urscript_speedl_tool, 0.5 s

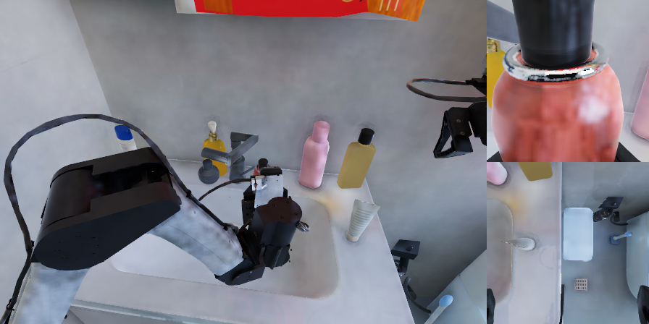R 368 248 327, 5 90 44, 99 0 -10, 98. L 46 421 429, -3 5 100, 100 -6 3, 45. Camera 554, 0 63 77, 100 0 0

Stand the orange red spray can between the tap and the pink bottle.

speedl(in_tool([0.000, 0.000, 0.000, 0.00, 0.00, 0.00]), a=5) # right
rq_move(0) # right
speedl(in_tool([0.025, 0.083, 0.237, -0.09, 0.03, 0.00]), a=5) # left
rq_move(166) # left
